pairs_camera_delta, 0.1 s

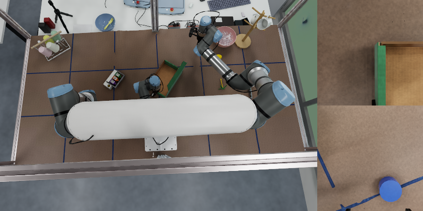R 345 -510 1644, 5 28 96, 37 -90 24, 79. L -20 -113 1664, 3 20 98, 54 -83 16, 10. Camera 1628, -1 -23 -97

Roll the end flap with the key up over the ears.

R: position x=+22 y=-22 z=+26 rotation rx=+2.4 ry=-3.3 rz=-3.7 grip=+1 | L: position x=+40 y=+15 z=-6 rotation rx=-0.2 ry=-5.1 rz=-21.7 grip=-10
